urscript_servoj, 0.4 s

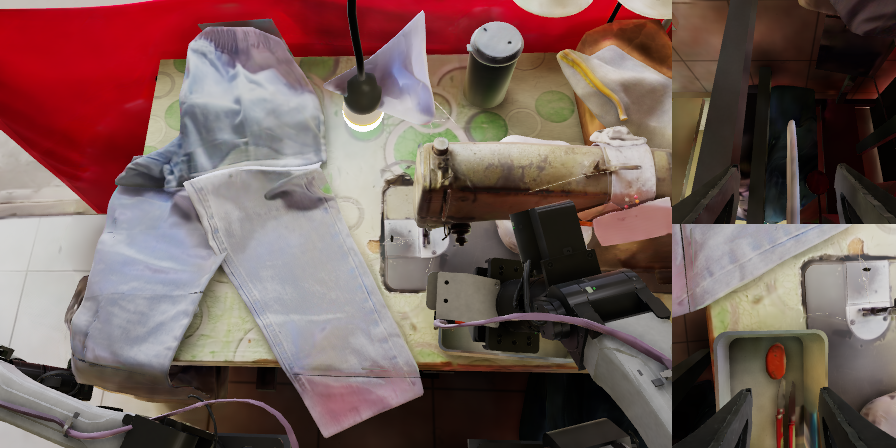R joints 15 61 33 -43 -17 -71, 193 -119 135, 23 36 -90, 97 -6 22, 33. L joints 72 176 105 -58 10 -14, 113 464 -194, -3 -65 -76, 100 -2 -2, 49. Camera -2 3 859, 39 7 -92, 3 -100 -6
servoj([0.2570, 1.0606, 0.5747, -0.7550, -0.2970, -1.2458]) # right
rq_move(161) # right
servoj([1.2517, 3.0786, 1.8326, -1.0070, 0.1811, -0.2485]) # left
rq_move(115) # left

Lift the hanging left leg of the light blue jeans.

servoj([1.2434, 3.0852, 1.8303, -1.0114, 0.2083, -0.2485]) # left
rq_move(112) # left
